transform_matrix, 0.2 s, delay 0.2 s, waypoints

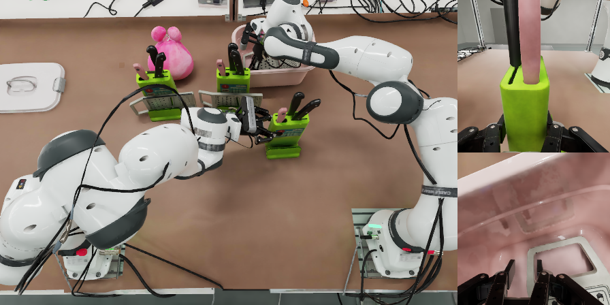R 664 -63 33, -10 30 -95, 96 -23 -18, 33. L 352 -141 136, 8 -94 -34, -100 -7 -2, 49. Camera -45 29 1035, 32 1 -95, -1 -100 -1
right matrix: 0.274 0.956 -0.104 0.664 0.924 -0.232 0.303 -0.063 0.266 -0.179 -0.947 0.033; gripper: 0.033
left matrix: 0.010 -0.997 0.076 0.352 -0.342 -0.075 -0.937 -0.141 0.940 -0.016 -0.342 0.136; gripper: 0.049

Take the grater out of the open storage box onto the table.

right matrix: 0.264 0.961 -0.081 0.670 0.928 -0.230 0.293 -0.062 0.263 -0.153 -0.953 0.023; gripper: 0.032
left matrix: 0.024 -0.997 0.069 0.350 -0.339 -0.073 -0.938 -0.141 0.940 -0.001 -0.340 0.134; gripper: 0.009
